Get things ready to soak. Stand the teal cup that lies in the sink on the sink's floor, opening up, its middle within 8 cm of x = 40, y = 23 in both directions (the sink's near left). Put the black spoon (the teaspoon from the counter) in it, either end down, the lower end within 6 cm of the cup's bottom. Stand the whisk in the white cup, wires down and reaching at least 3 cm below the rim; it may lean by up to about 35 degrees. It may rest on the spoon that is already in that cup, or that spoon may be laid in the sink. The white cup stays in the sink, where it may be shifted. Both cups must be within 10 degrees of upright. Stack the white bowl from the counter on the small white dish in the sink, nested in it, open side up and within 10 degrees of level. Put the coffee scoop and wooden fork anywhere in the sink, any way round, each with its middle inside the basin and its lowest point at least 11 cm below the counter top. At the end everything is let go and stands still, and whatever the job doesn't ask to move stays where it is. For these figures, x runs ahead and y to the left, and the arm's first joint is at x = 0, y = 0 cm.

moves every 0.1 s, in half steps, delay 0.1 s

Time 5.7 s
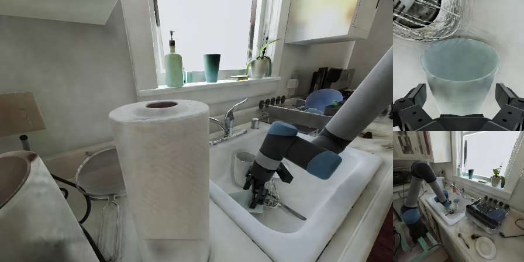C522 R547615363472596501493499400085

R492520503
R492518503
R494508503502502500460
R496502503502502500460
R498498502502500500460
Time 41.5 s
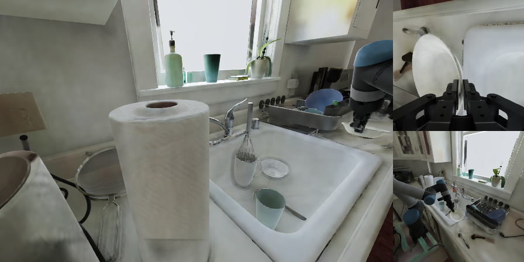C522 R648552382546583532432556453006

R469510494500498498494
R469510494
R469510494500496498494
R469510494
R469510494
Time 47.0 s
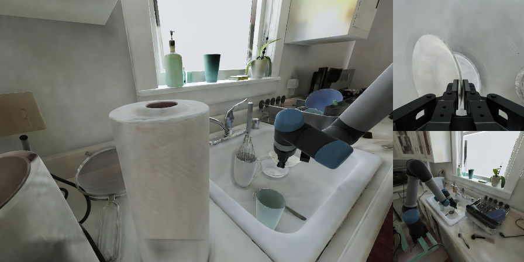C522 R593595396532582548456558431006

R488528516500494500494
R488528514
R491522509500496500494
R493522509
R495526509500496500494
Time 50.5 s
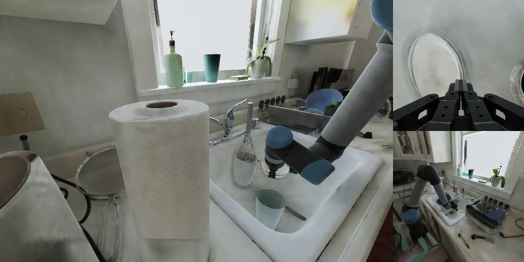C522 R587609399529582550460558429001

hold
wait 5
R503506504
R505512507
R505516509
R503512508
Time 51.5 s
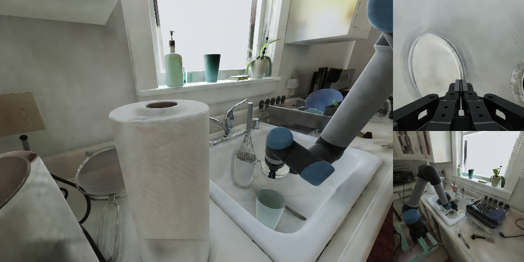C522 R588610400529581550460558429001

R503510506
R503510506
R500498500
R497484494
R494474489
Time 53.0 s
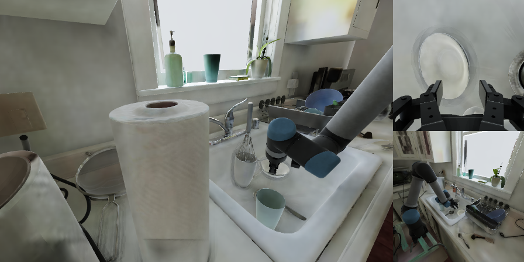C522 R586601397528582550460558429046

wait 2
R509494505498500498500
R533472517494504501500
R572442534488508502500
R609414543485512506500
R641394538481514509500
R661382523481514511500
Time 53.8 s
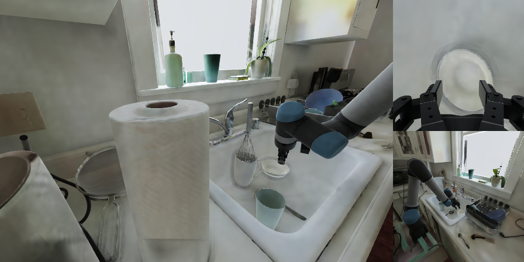C522 R603588403529587541454550427046

R672378503482516513500
R669384480486516514500
R656394459488516518500
R631410445492512517500
R603428443494510515500
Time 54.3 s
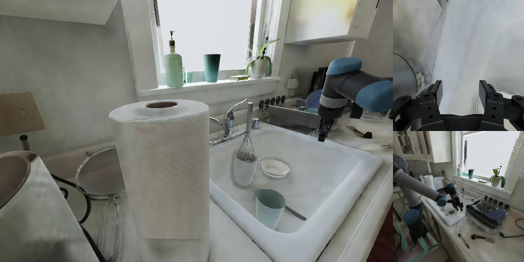C522 R639562399522594528440535429046

R573448449495508511500
R544470467497506507500
R520488485
R505500495
hold
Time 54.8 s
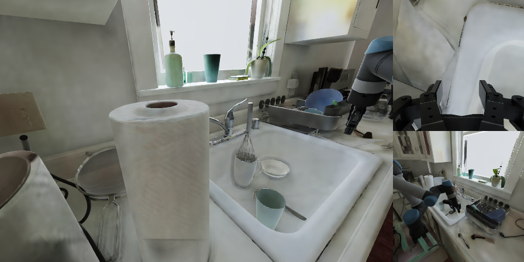C522 R649555392518595526435531430046

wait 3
R519500518496500501500
R567498561487504506500
R639502609474510514500
R708514636467516521500
R745530626467516525500
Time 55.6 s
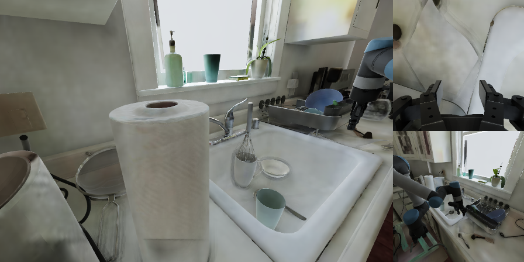C522 R670556407512599512430517431046

R736540595475514526500
R671534554485510520500
R582518521494506511500
R521504505
hold
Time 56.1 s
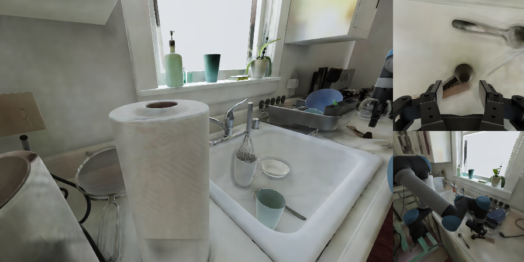C522 R703561420499600499424499435046

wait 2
R498510500500484500500
R495518497500466500500
R495524495500454500500
R495522495502454500500
R495528497502468500500
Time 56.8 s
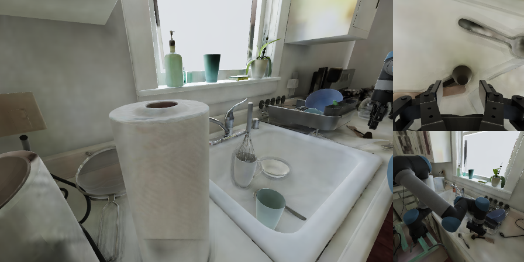C522 R702565419499600500441499419046

R498532498500482500500
R500532500500492500500
R500530500500494498500
R498528500500494498500
R500526500500496500500
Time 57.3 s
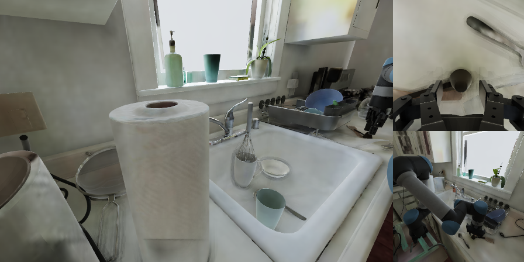C522 R702571418500600500449500414046

R500518500
R500514500
R500514500
R500510500500498498460
R500506500500498498460
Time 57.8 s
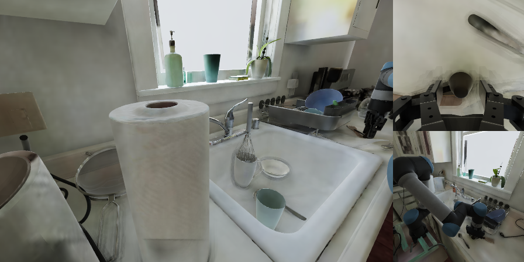C522 R701574418499600500451499413044

R500502500500500500460
R500502500500500500470
R500500500500500500472
R500500500500500500472
R500500500500500500472
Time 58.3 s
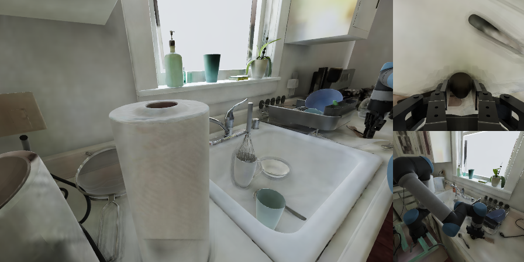C522 R701574418500600499451499413028

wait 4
R500492500
R500482500
R501474496
R503470492
R504468487
R505472489
R503482493
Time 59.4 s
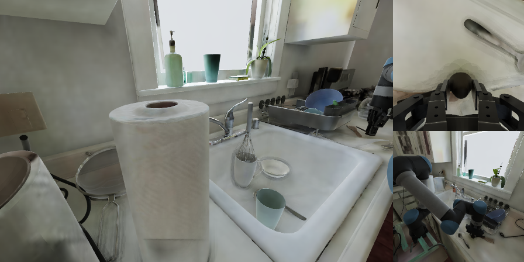C522 R702568417500600499451499413028

R502492498
R500494500
R500496500
hold
hold
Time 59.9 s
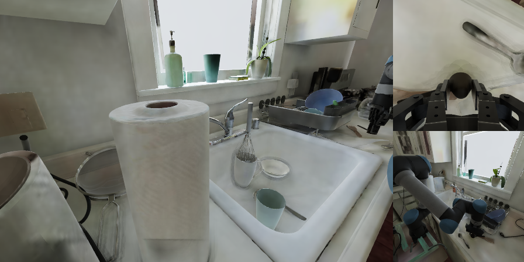C522 R702567416500600499451499413028

hold
R493496491
R484492484500498498490
R478490477
R476492477497498496490
R476492475
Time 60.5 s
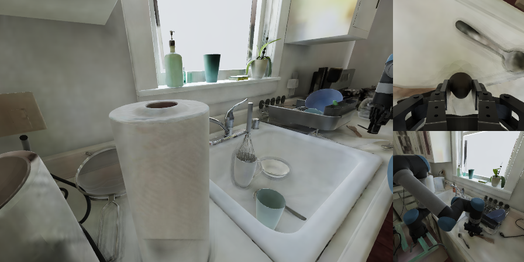C522 R699566413501600499452500412028

R474492475496498499490
R474492475496498499490
R477494479
R477496479498498498490
R475496477
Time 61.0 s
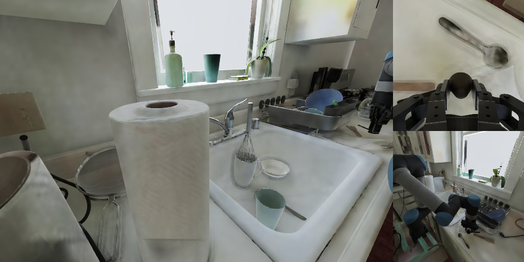C522 R694564409503600497453499412028

R472496476500496498490
R472496476
R474496475500496498490
R475496477
R475496477498496500490
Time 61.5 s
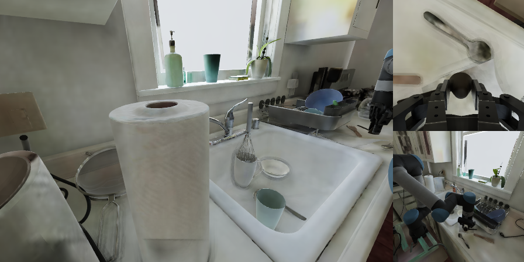C522 R689562403504600498455500411028

R475496479
R475498479500496500490
R473500478
R473500478502496500490
R473498480502496502490
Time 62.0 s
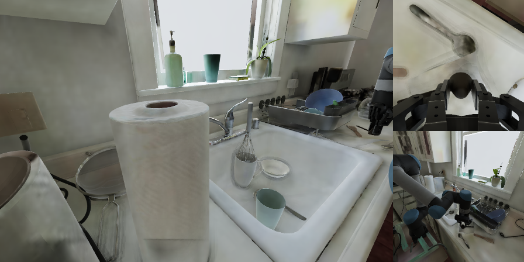C522 R683561399504600498457500410028

R471498480502494502490
R471500480
R471500478502494500490
R475500479
R473500480502496502490
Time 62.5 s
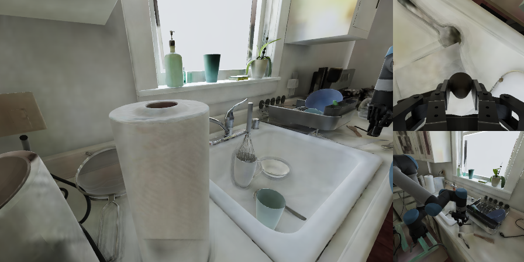C522 R678560394504600500460501408028

R471502482502496502490
R469504480503494504490
R471504480502494502490
R471502480505496503490
R471502480504496501490
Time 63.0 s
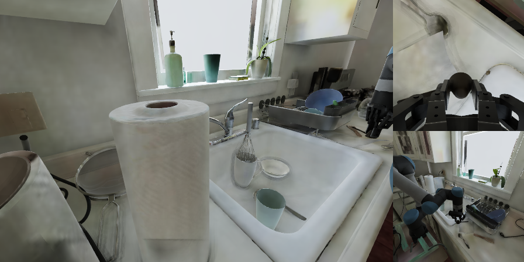C522 R672560390502600502463503407028

R471502482505496503490
R473502484502494502490
R471504484
R469506484502496502490
R469508482502496502490
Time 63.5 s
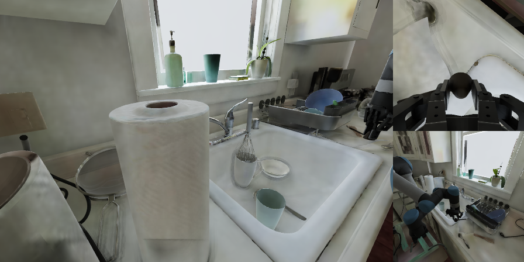C522 R666560386501600504466504406028

R469506484
R469506484502496502490
R469506484504496501490
R469508484504496501490
R474506488
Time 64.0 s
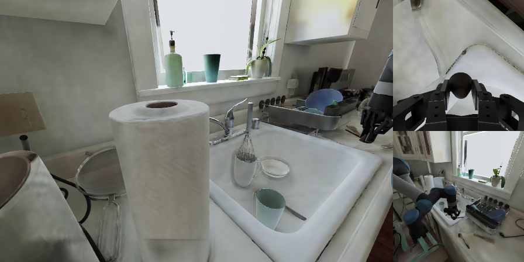C522 R659561383499600507469506405028

R474508490500496502490
R472508490
R468510488
R468510486500498500490
R468512486
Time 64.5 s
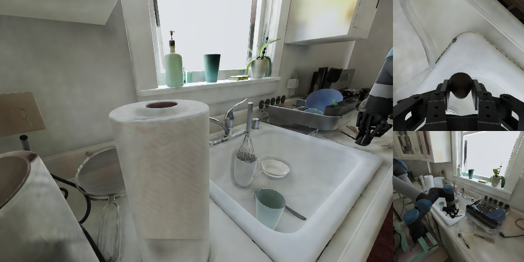C522 R653563380498600507470506405028

R468512488502496500490
R468512488
R475508492
R475510492
R473512494
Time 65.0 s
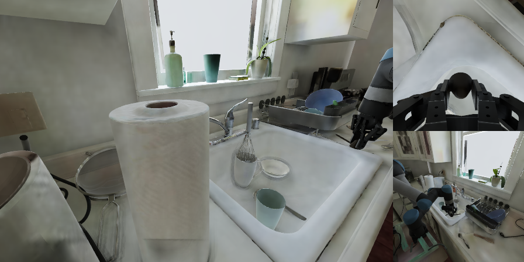C522 R647565378498600508472507404027

R469516492500498500490
R471516494
R471518492498498500490
R471518492
R469516492498498498490
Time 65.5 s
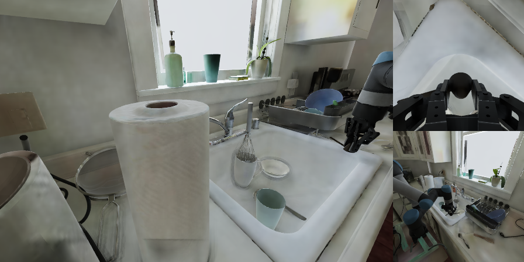C522 R640568376498600507473506404027

R475514496
R477518495
R477522497
R475526497498498500490
R475526497
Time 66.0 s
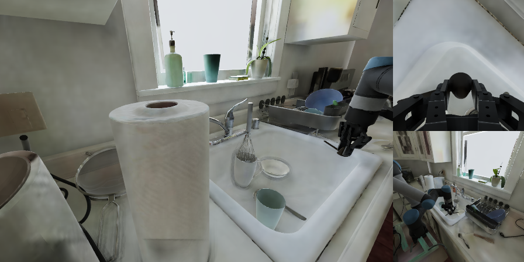C522 R634571376499600507474506404027

R475526497
R475526497498500498490
R477524497
R482526499
R486528502
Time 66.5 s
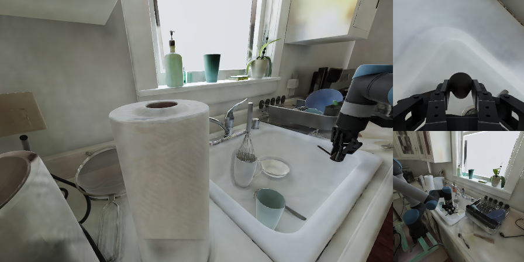C522 R629576375499600505475505403027

R488532504
R488534502498498500490
R486534502
R486534502
R486530502498500498490
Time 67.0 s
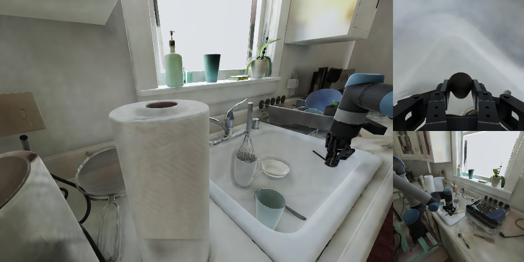C522 R627583376499600504476504403027

R490530503
R495532505
R497534507
R497534507
R495534507498500500490
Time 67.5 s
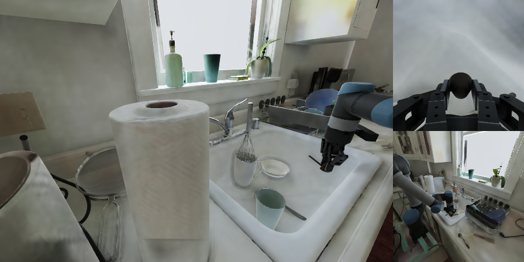C522 R625590378499600504476503403027

R497536507
R497536505
R497530505
R497530505
R497532507498500500490
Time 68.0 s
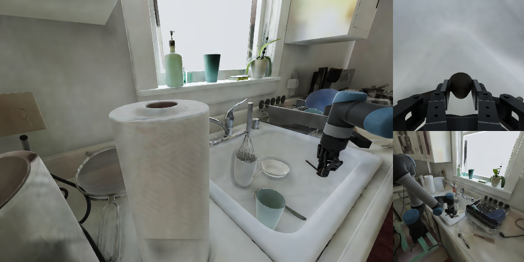C522 R625596379499600503476503403027

R497536507
R497534507
R495534507
R495534507498500498490
R497536507
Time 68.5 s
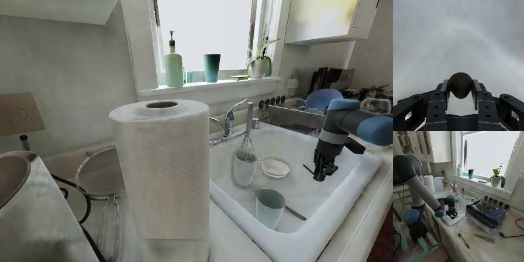C522 R624604381499600502475501403027

R497532507
R499532506
R497532505
R499534506
R497534505498500500490
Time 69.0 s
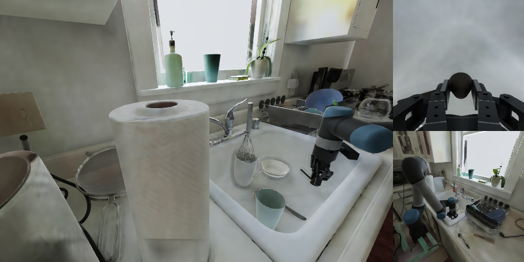C522 R624611382500600501476501403027

R499534506
R499536506
R499536506
R499524504
R498514502
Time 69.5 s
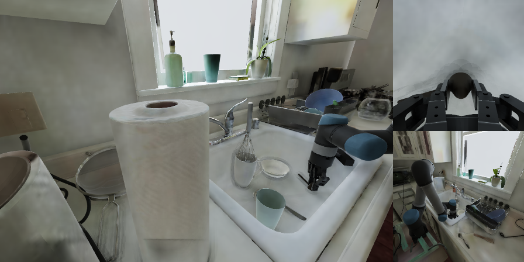C522 R624618383500600500475500403027

R498510500
R498512500
R498514500
R498508500500500500514
R498506500500500500514
